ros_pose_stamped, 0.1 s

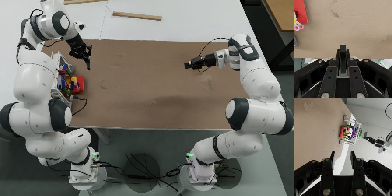R 470 -256 278, -5 95 -32, -23 30 93, 36. L 463 325 321, -16 -23 -96, 17 -96 20, 12. Camera -189 -7 1126, 46 -1 -89, 0 -100 2
right_pose: {position: {x: 0.4699, y: -0.2563, z: 0.2777}, orientation: {x: -0.110, y: 0.804, z: 0.582, w: 0.047}}
right_gripper: {position: 0.0355}
left_pose: {position: {x: 0.4629, y: 0.3249, z: 0.3215}, orientation: {x: 0.987, y: 0.077, z: -0.092, w: 0.111}}
left_gripper: {position: 0.0121}

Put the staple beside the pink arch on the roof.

right_pose: {position: {x: 0.4699, y: -0.2558, z: 0.2777}, orientation: {x: -0.111, y: 0.804, z: 0.582, w: 0.047}}
right_gripper: {position: 0.0352}
left_pose: {position: {x: 0.4619, y: 0.3656, z: 0.3214}, orientation: {x: 0.989, y: 0.015, z: -0.105, w: 0.103}}
left_gripper: {position: 0.0000}
